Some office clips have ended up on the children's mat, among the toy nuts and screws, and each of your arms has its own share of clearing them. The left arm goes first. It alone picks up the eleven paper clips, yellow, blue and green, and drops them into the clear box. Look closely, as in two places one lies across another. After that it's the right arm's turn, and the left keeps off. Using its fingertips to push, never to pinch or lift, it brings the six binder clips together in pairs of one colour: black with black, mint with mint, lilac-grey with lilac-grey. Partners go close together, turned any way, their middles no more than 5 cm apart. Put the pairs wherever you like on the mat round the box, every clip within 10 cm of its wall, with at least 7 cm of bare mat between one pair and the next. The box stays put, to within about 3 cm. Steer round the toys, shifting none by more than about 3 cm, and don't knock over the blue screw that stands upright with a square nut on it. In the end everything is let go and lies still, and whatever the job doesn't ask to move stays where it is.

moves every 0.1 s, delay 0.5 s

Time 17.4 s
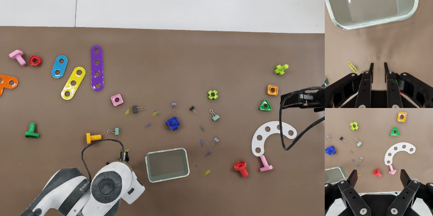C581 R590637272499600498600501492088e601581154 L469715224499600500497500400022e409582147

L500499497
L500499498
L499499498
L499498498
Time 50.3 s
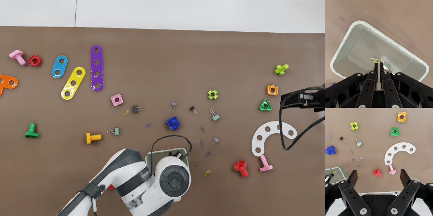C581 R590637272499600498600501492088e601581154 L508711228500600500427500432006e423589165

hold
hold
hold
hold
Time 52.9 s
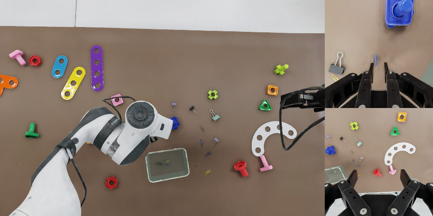C581 R590637272499600498600501492088e601581154 L489718263500600497547497412022e424597180

L500505505
L499507504
L500508502
L500508501
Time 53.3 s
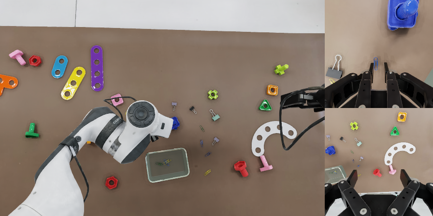C581 R590637272499600498600501492088e601581154 L489718264501600497548497413022e424598181

L499507501
L499506501
L499505501
L499504501
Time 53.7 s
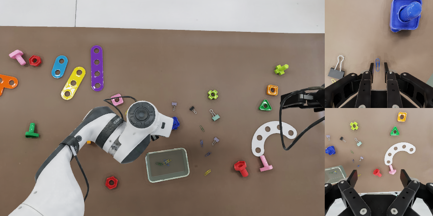C581 R590637272499600498600501492088e601581154 L490719265501600499549499413022e424598181

L499503501
L499503501
L499503500
L500502499
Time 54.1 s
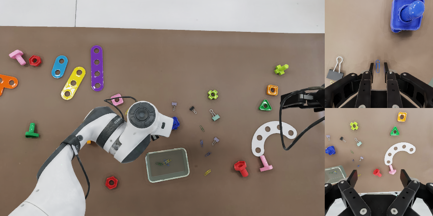C581 R590637272499600498600501492088e601581154 L490720265501600499549499413022e425599182

hold
L500502499
L500502499
L500502499
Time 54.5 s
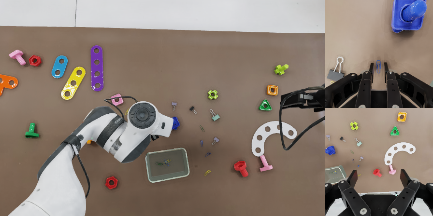C581 R590637272499600498600501492088e601581154 L489720266500600500549500413022e425599182

L500501499499500500486
L500501499499500500486
L500502499499500500487
L498502500
L498502500
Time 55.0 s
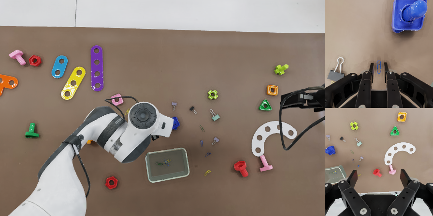C581 R590637272499600498600501492088e601581154 L489720266500600500549500413022e425599182

L498502500
L498502500
L498502500
L498502500
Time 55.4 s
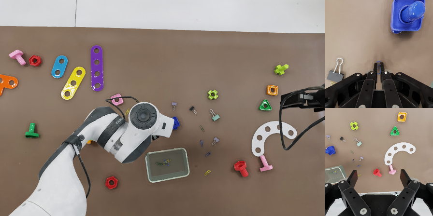C581 R590637272499600498600501492088e601581154 L490720265500600500548500413008e425599182

L498502500
L498502499499499500492
L498502499499499500492
L498502499499499500493
L498502500499500500494
L498502500499500500494
L498502500499500500494
L498502500
L498502500
L498502500
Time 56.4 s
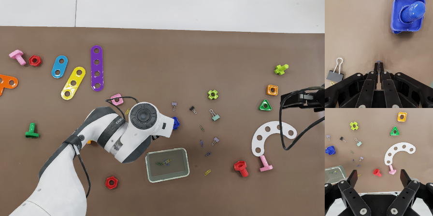C581 R590637272499600498600501492088e601581154 L490720265500600500549500413006e425599182

L498502499
L498490499
L499478499
L503460488
L509441477
L518430458
L524425443
L527431429
L526440420
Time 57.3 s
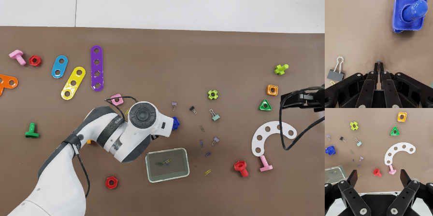C581 R590637272499600498600501492088e601581154 L489720265499600499549499413006e424598181

L525461415
L523477415
L515508433
L508532453
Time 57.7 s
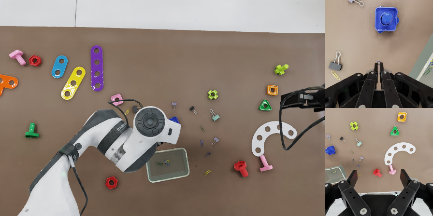C581 R590637272499600498600501492088e601581154 L496704256499600499548500412006e422593173

L502541474500498497494
L498542487500498497494
L500526494
L502510498
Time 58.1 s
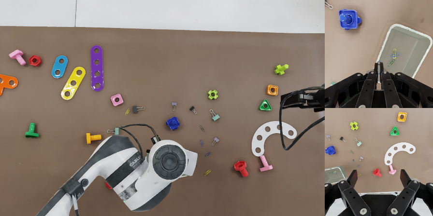C581 R590637272499600498600501492088e601581154 L505697234498600499548501412006e421588164

L502497500
L502491501
L502489502
L501490501
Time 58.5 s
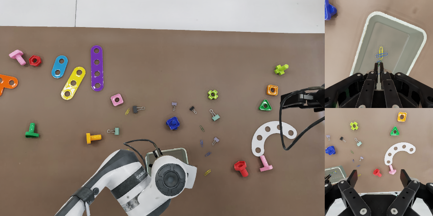C581 R590637272499600498600501492088e601581154 L505711227499600498548499412006e422588163

L500490500
L500492498
L500495497
L499498496
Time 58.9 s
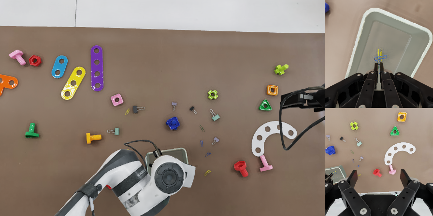C581 R590637272499600498600501492088e601581154 L505713228500600498549499413006e423589164

L497501496
L496503496
L497503497
L498501497
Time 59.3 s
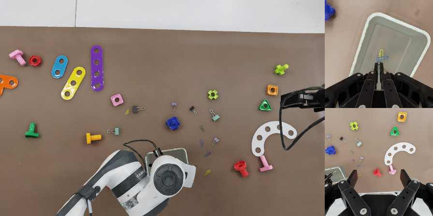C581 R590637272499600498600501492088e601581154 L506710228501600500549500413006e423589163

L500500498
hold
hold
hold
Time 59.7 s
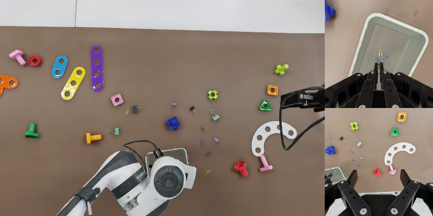C581 R590637272499600498600501492088e601581154 L505711228500600500549500413006e423588163

L500499500500501500516
L500499500500501500516
L500500500500501500516
L500500500500501500505
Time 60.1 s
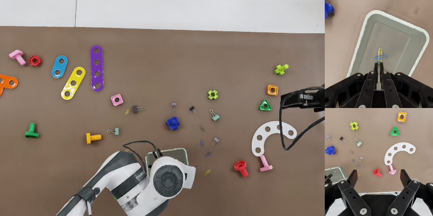C581 R590637272499600498600501492088e601581154 L505711227500600499549499413006e423588163

hold
hold
hold
hold
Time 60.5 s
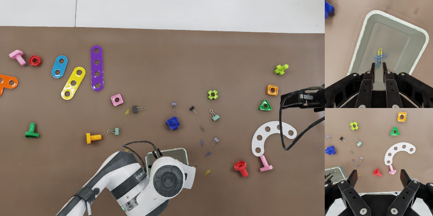C581 R590637272499600498600501492088e601581154 L505711227500600500549500413022e423588163

hold
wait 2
L500488501500499500500
L499476501
L493454511500494500500
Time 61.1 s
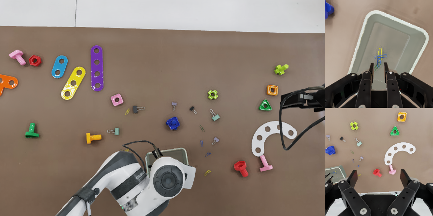C581 R590637272499600498600501492088e601581154 L505711227500600499549500413022e422588162

L487436521500490500500
L472439542500484500500
L459450560501480500500
L450479571500476500500
L447504576500473500500
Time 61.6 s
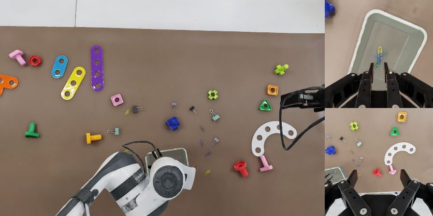C581 R590637272499600498600501492088e601581154 L504705227500600499550499414022e420587160

L449526575499472500500
L453539575499473500500
L460550576499475499500
L463557577500478499500
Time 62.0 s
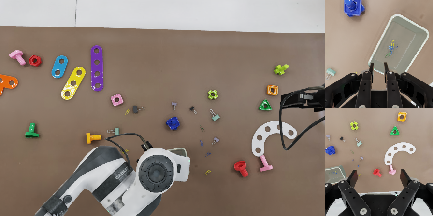C581 R590637272499600498600501492088e601581154 L491689242500600501564501423022e416585158

L471561567500483500500
L479562556500488500500
L491555539500492500500
L500547527501495500500
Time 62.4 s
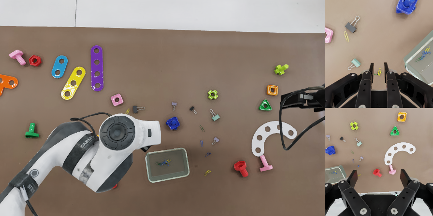C581 R590637272499600498600501492088e601581154 L475695258500600499579500439022e414587165

L505530519501496501500
L505518516502497501500
L504509515502497501500
L504506515502497501500
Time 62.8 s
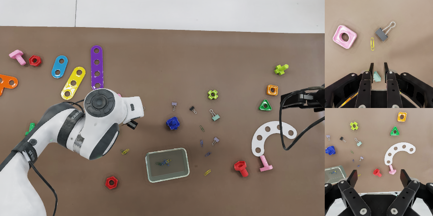C581 R590637272499600498600501492088e601581154 L465711272500600498586499449022e416592176

L504506514502497501500
L503507513502497501500
L503509512
L502511509
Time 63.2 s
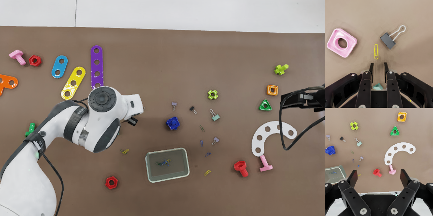C581 R590637272499600498600501492088e601581154 L465717274501600498586498450022e417595181

L500510507
L499507504
L498503502
L497502501
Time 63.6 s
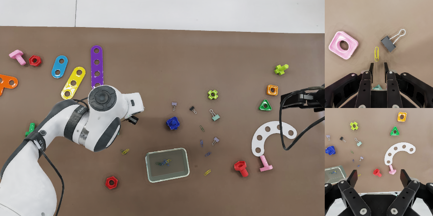C581 R590637272499600498600501492088e601581154 L466717275501600499588498452022e418596182

L497502500
L497502500
L497502500
L497502500
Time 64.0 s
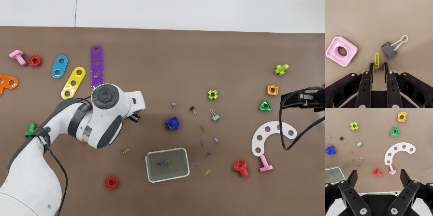C581 R590637272499600498600501492088e601581154 L467720277501600499588498452022e419598184

L497502500
L497502500
L497502499
L497502499
L497502499500500500486
L498502499500500500486
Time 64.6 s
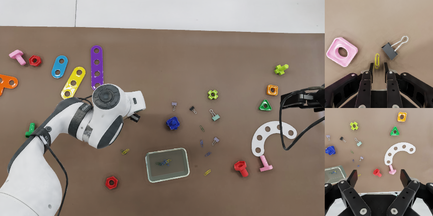C581 R590637272499600498600501492088e601581154 L467720277500600499588499452022e419598184

L498502499500500500487
L500501497
L500501496
L500501496
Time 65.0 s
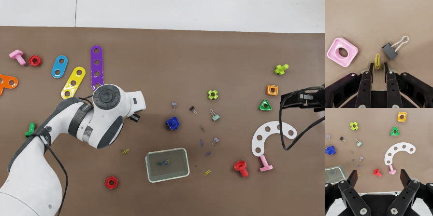C581 R590637272499600498600501492088e601581154 L466720278500600500588500452015e419598184

L500501496
L500501496
L500501496
L500501496
L500501496499500500492
L500501496499500500492
L500501496499500500493
L500501496
L500501496
L500501496
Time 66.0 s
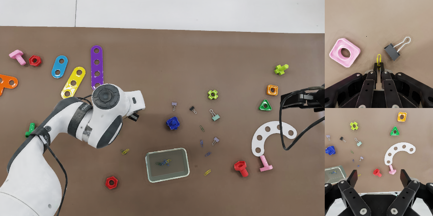C581 R590637272499600498600501492088e601581154 L466720278500600500588500452008e419598184

L500501496
L500501496
L500501496
L500501496
L500487496
L500473496
L505450489
L511427481
L525419461
L537422443
L546437426
L549453416
L548467411
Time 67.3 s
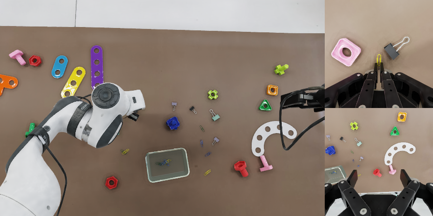C581 R590637272499600498600501492088e601581154 L467715278499600500588501452007e418596181

L546475410
L544486411
L543496413
L532520429
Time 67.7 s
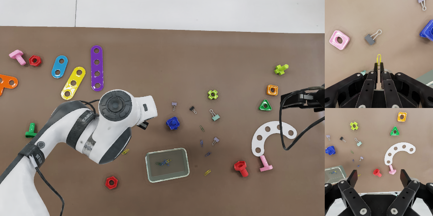C581 R590637272499600498600501492088e601581154 L480696264499600501588501452007e418590170

L522542446
L509550467
L501552482
L499534492
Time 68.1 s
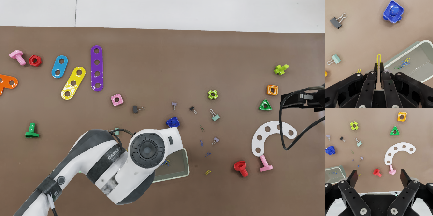C581 R590637272499600498600501492088e601581154 L496693241498600501587502452007e418586161

L500516497
L500501499
L499493500
L499491500
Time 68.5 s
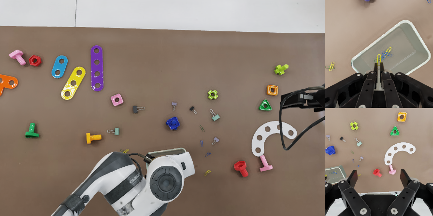C581 R590637272499600498600501492088e601581154 L502706228499600500588501452007e420587159

L499491500
L499491500
L499492499
L498493499
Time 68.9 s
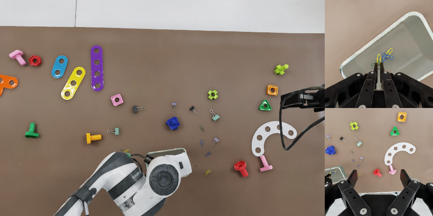C581 R590637272499600498600501492088e601581154 L502712227500600499588500452007e422588162

L498496498
L497499497
L497501497
L497502497
L498502497
